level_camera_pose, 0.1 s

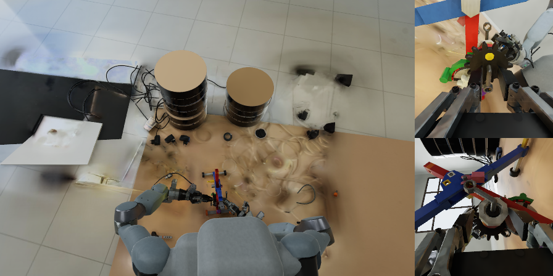R 78 1395 220, -75 5 66, 3 100 -5, 54. L 14 1395 219, 98 17 -11, 4 -69 -73, 22. Camera 1517, 0 92 40, 100 0 0
R520849305425505566503600495054 L504849305598517489504431427022

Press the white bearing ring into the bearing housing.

R520849305425506566503600495054 L498847305598517489504432427022
